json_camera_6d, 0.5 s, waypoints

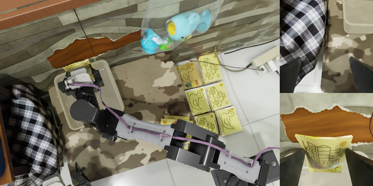R -196 -73 861, -34 -90 29, 94 -32 10, 72. L -231 234 796, -36 -77 52, 92 -38 8, 87. Camera 948, 0 -21 -98
{"right": {"position": [-0.196, -0.073, 0.861], "rotation": [-0.007, -0.302, -0.953, 0.942, -0.323, 0.096], "gripper": 0.072}, "left": {"position": [-0.231, 0.234, 0.796], "rotation": [-0.131, -0.512, -0.849, 0.923, -0.376, 0.085], "gripper": 0.087}}

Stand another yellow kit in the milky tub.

{"right": {"position": [-0.198, -0.067, 0.889], "rotation": [-0.058, -0.312, -0.948, 0.931, -0.360, 0.061], "gripper": 0.069}, "left": {"position": [-0.231, 0.234, 0.795], "rotation": [-0.129, -0.513, -0.849, 0.924, -0.373, 0.085], "gripper": 0.087}}
